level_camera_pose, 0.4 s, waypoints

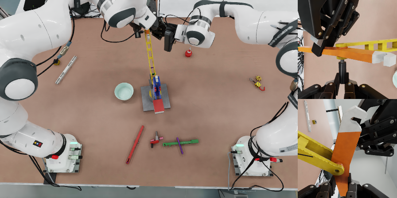R -30 735 729, -92 7 38, -3 -99 11, 26. L -81 725 677, -6 95 32, 12 32 -94, 14. Camera 1060, -2 93 38, 100 3 0
R493684432408507538497401511026 L480681419494595532512532406014

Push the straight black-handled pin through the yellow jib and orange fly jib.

R492684432408507538497401511000 L481681419491594534518535408000
